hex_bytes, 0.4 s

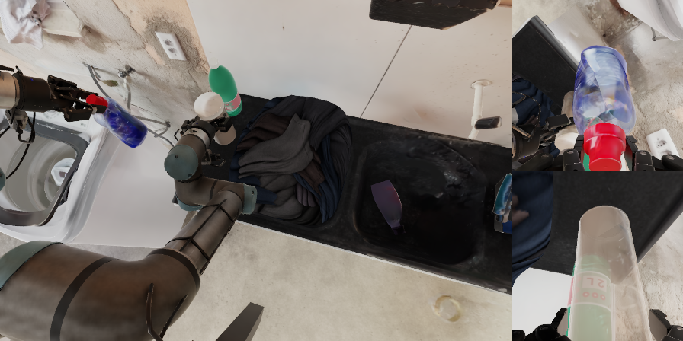R -248 766 442, 3 64 77, -100 2 2, 87. L -495 553 383, 42 84 33, -60 -2 80, 46. Camera 960, -12 94 30, 99 13 0

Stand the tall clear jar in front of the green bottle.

7F78076C3800800800000800800800800800800F0E
